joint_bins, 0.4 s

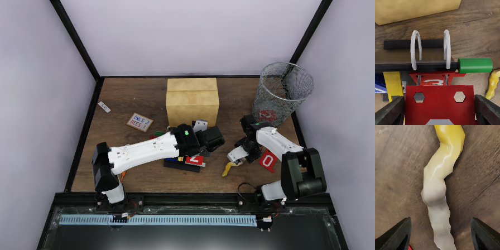R joints 12 82 45 -52 -1 -111, 210 -255 46, 0 2 -100, 84 54 1, 58. L joints -72 100 95 -68 -24 -56, 190 -27 208, 48 -11 -87, -19 -98 2, 64. Camera -172 3 959, 52 1 -86, 0 -100 -1

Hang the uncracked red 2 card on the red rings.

128 128 127 129 128 128 154 127 129 129 127 127 128 62
